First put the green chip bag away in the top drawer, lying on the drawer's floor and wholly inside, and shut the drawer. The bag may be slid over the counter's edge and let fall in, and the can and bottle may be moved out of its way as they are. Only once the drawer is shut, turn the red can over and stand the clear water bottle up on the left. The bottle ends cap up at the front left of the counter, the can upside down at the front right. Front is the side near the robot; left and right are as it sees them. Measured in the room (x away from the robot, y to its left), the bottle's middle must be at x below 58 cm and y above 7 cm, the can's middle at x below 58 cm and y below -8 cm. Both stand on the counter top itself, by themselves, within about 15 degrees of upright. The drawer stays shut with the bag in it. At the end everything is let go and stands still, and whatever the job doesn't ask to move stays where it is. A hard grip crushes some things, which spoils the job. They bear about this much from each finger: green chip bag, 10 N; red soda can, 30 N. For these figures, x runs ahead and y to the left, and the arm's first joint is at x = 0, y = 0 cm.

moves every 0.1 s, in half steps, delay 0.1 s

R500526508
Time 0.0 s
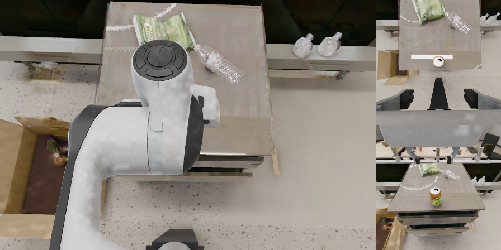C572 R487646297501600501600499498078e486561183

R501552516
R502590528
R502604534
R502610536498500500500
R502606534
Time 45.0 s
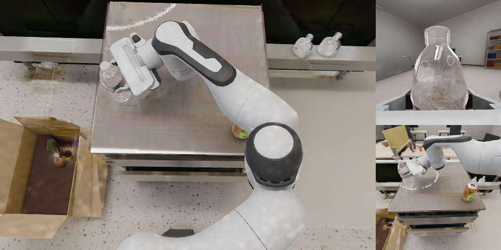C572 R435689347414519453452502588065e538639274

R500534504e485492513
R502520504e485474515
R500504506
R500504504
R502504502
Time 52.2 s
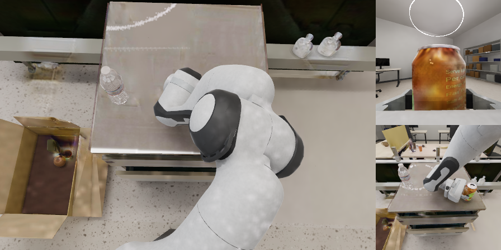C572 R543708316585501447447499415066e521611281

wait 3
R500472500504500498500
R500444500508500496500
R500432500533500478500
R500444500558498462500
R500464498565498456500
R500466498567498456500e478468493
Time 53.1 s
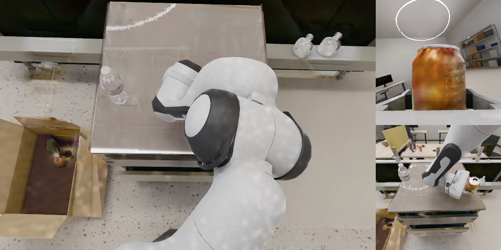C572 R543694317586499449454543422066e519603278

R502468502569500456500e474470496
R500474504571498456500
R502484504569498456500
R506492502569498456500
R506496504569498456500
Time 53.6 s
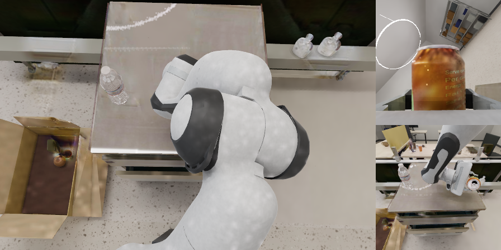C572 R545688318586497449486595471066e515598277

R502498508569498456500
R502504508572498458500e479500509
R502510506572498458500e479500509
R502514506570498458500
R502518504570500458500
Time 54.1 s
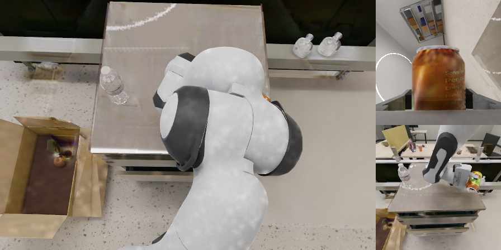C572 R546688320586496449526589537066e512597278

R504526504570500460500
R504528504568498462500
R500530504564498462500
R500530504564500462500e483514513
R502534502562500464500e483516515
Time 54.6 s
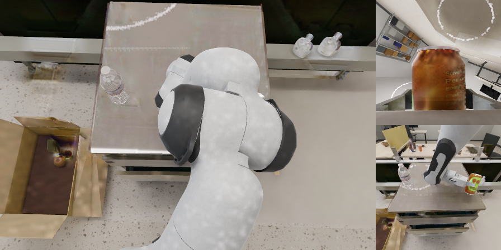C572 R547695322585498448549535579066e511601281

R498536502560498466500
R498544500539498478500
R502552500517500491500
R502542502506500496500
R500526504
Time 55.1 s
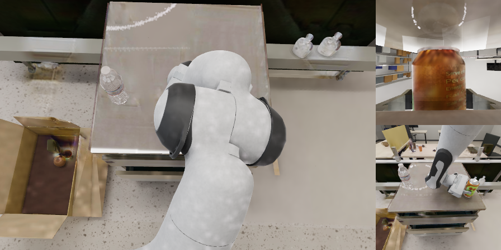C572 R547705322586500448552501586066e509606284

R498508504
R500504502
hold
hold
R500502500500500500512
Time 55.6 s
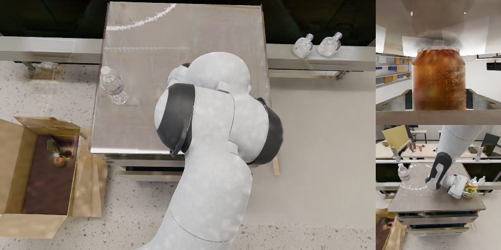C572 R547706322586500449551501586066e509608285

R500502500500500500512
R500502500500500500508
hold
hold
hold
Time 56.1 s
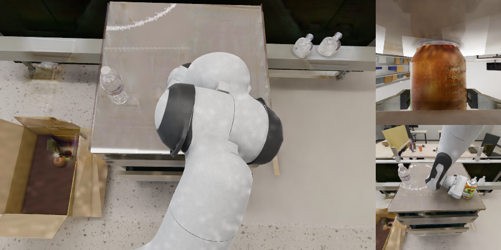C572 R547706322586500449551501586078e508608285

R475488516
R448478531
R427450545
R426432543
R454426527
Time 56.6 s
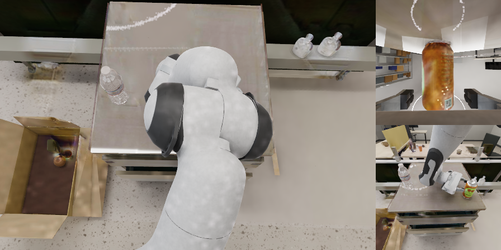C572 R534697330586499449551501586078e504607285

R475430516
R494466502
R498492498
R500506496
hold
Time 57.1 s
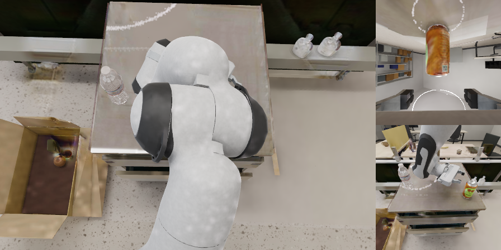C572 R531689332586500448552501586078e501602284

hold
hold
hold
hold
hold
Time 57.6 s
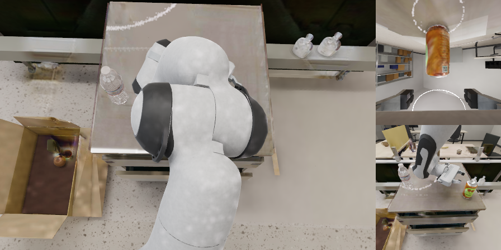C572 R531689332586500448552501586078e501602284

hold
hold
hold
hold
hold
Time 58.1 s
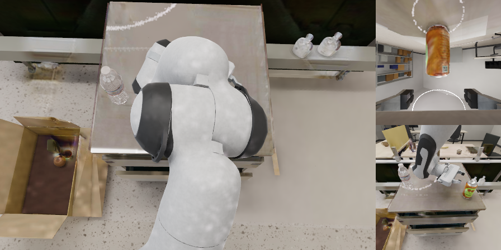C572 R531689332586500449551501586078e501602284

hold
hold
hold
hold
hold
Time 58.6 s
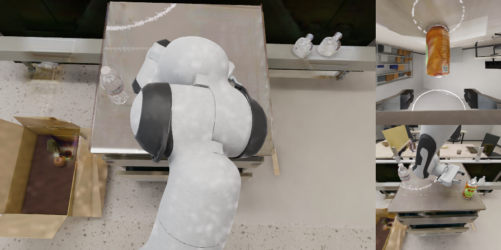C572 R531689332586500449551501586078e501602284

done
